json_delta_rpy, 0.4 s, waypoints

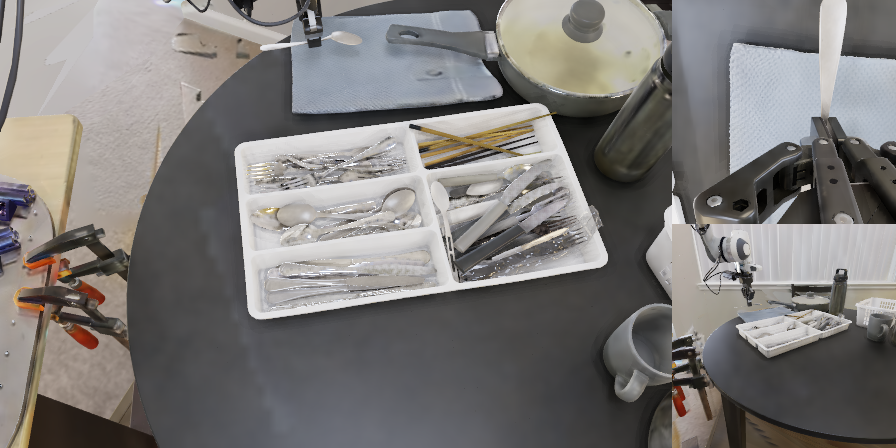R 513 434 97, 6 2 -100, -9 100 1, 6. Camera 517 -243 766, 1 45 -89, 100 -6 -2

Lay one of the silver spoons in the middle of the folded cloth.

{"arm": {"position": {"x": 61.8, "y": 39.4, "z": -48.0}, "rotation": {"roll": -1.1, "pitch": -0.2, "yaw": 0.0}, "grip": 0.00}}
